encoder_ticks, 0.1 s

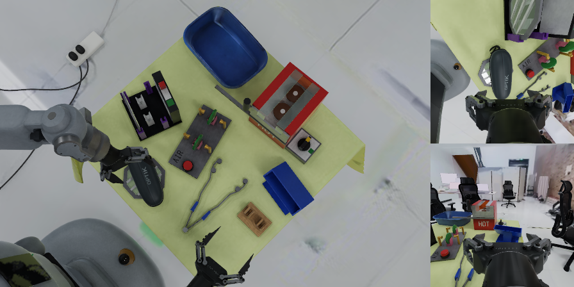R joints -104 72 32 127 14 -13 0, 431 -235 163, 96 11 -24, 12 -99 1, 102. L joints 52 -44 2 -121 -155 -23 -75, 367 70 100, 17 -44 -88, 88 -32 34, 102. Camera 361 -228 1448, 15 16 -98, 72 -69 0
863,2873,2416,3493,2205,1897,2048,102,2645,1545,2069,670,288,1786,1192,102

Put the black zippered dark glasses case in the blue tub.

863,2873,2416,3493,2205,1897,2048,102,2670,1555,2064,700,284,1821,1220,102
